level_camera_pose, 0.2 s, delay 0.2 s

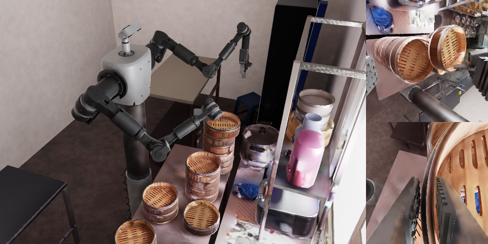R 133 1069 1582, 2 79 61, 100 1 -4, 13. L 379 903 1860, -11 74 -67, -31 -66 -68, 80. Camera 1540, 0 56 83, 100 0 0
R533767645502579561600501496013 L595726715489574433469434432080

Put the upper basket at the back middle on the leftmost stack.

R535765673494579561600501509000 L595725715489574434469434432080
